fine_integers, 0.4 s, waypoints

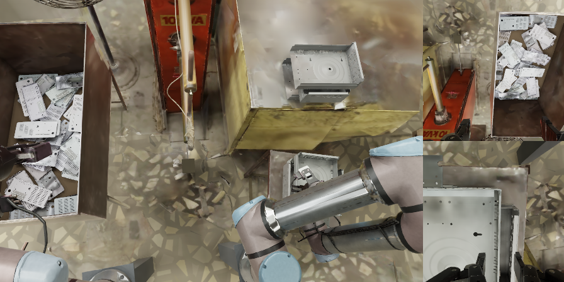R 245 -521 -48, 20 -5 -98, 26 97 0, 39. L 373 308 538, 48 0 -88, 1 100 1, 88. Camera 145 -9 1165, 29 -13 -95, -16 -98 9
24529,-52111,-4793,3882,29097,-373,3929,37252,30818,53839,145,26408,75,8754

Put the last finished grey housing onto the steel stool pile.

done
